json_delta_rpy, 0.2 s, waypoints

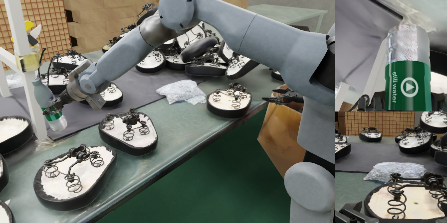R 366 -217 176, 96 13 -24, 14 -99 2, 103. L 774 597 195, 73 39 -56, -57 80 -18, 55. Camera -161 756 661, 69 -53 -49, -61 -79 1

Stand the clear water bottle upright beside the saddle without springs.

{"left": {"position": {"x": 17.5, "y": -3.9, "z": -22.2}, "rotation": {"roll": 5.2, "pitch": 1.0, "yaw": -1.4}, "grip": 0.14}}
